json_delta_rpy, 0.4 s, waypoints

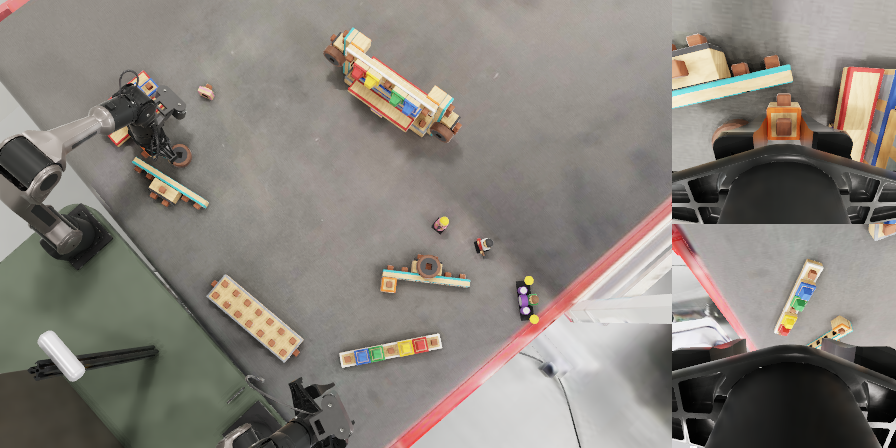R 197 -348 213, 55 -12 -83, 23 97 1, 72. L 261 338 28, -16 -1 -99, -6 100 0, 31. Camera 304 -226 1498, 10 10 -99, 74 -68 0

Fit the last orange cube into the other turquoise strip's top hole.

{"right": {"position": {"x": -0.6, "y": 0.4, "z": -0.4}, "rotation": {"roll": -0.1, "pitch": 0.0, "yaw": 0.3}, "grip": 0.84}, "left": {"position": {"x": -6.1, "y": -2.7, "z": -7.9}, "rotation": {"roll": -0.1, "pitch": -0.4, "yaw": 0.3}, "grip": 0.20}}
